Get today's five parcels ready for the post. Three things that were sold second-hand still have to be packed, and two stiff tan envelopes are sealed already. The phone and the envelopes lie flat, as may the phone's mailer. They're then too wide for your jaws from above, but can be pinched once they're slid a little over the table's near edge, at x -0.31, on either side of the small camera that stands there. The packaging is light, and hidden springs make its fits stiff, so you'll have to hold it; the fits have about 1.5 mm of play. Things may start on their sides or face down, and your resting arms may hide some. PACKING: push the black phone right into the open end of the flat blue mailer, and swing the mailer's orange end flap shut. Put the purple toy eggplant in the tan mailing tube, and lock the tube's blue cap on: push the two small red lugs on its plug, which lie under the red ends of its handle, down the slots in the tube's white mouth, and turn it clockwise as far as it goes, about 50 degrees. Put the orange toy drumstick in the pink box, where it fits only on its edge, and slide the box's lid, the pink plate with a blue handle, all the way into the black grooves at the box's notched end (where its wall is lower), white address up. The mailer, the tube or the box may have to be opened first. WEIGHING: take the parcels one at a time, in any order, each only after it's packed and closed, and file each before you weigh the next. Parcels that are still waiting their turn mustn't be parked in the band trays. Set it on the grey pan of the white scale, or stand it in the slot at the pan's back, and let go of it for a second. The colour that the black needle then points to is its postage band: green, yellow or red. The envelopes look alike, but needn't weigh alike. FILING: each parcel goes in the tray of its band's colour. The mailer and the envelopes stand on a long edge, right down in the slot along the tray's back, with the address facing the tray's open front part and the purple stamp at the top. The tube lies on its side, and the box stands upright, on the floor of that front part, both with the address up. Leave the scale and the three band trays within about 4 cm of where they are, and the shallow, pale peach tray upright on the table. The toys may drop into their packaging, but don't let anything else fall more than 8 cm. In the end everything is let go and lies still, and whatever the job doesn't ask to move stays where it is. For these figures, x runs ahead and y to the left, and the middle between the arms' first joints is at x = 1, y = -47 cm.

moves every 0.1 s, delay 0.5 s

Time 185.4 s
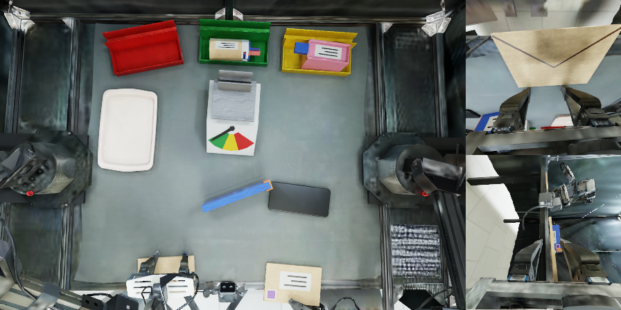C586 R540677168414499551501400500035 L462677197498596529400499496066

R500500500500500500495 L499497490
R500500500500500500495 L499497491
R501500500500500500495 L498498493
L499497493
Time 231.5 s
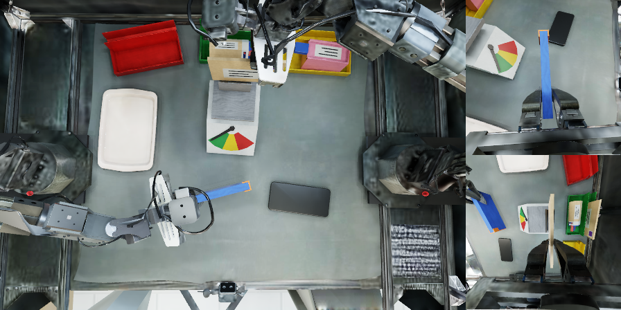C586 R514621305478597500506502600006 L482660236563576516525499403017

R528498519 L478507500501505501490
R532499522 L476508500501505502490
R525497519 L482507499501504502490
R525499519 L487510499501503502490
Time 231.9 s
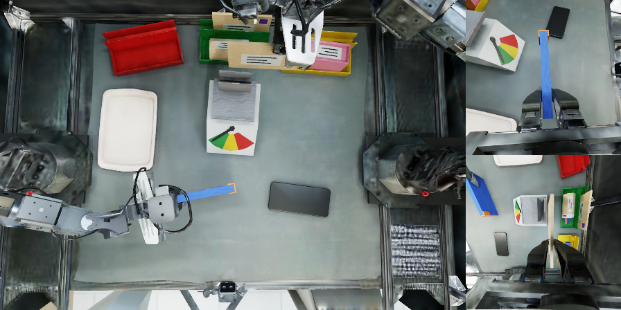C586 R524619312477597500506501600006 L473659236564576511519499402017

R526502519 L492514499
R531505523501500502495 L493517499
R524501520 L493516499501503502490
R523502519 L493512499502502502490
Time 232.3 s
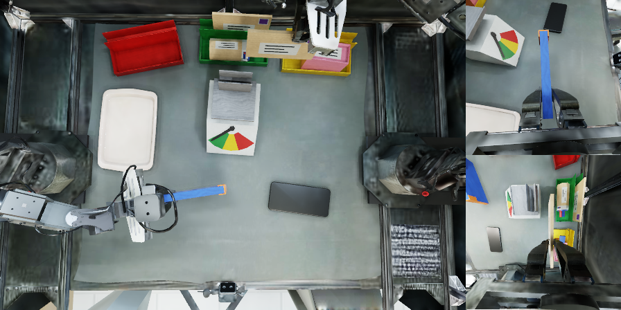C586 R533621319476597501506501600006 L467659237565576509515499401017

R525505519 L493510500502502503490
R529509523 L493510501502501503490
R524505520 L493509501501501503490
R523508518 L494509501
